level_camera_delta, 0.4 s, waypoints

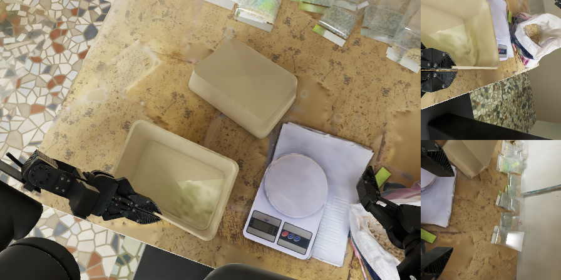R 348 623 102, 14 58 81, 98 3 -19, 108. L -118 739 25, 76 56 -31, -45 12 -88, 5. Camera 845, 0 97 25, 100 0 0

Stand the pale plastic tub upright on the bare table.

L502512498501501499495
